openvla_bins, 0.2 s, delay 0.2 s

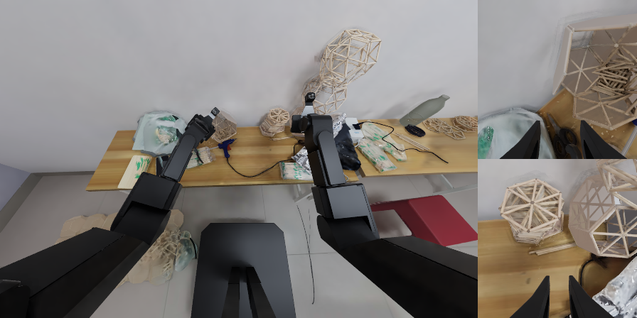R 255 -154 582, 6 -27 96, 100 3 -6, 16. L -159 -169 641, -2 -44 90, 72 62 32, 35. Base. Camera 659, 0 -50 -87

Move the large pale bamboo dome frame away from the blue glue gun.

129 130 128 128 128 128 43 131 126 130 127 125 134 90 128 128 128
